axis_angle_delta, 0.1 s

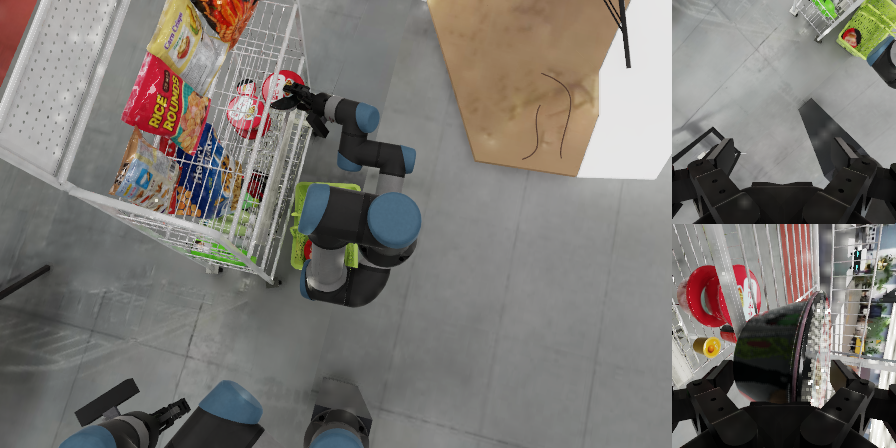R 369 -643 -203, 86 -23 -45, 43 -11 89, 85. L 330 246 296, 0 0 -100, -68 -74 0, 85. Camera 61 18 1297, 5 -20 -98, -97 -25 0

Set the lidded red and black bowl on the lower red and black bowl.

right position: 0.3 -0.1 -0.1; rotation: -0.15 -0.99 -0.02 0.4; gripper: 8.5
left position: 0.0 0.0 0.0
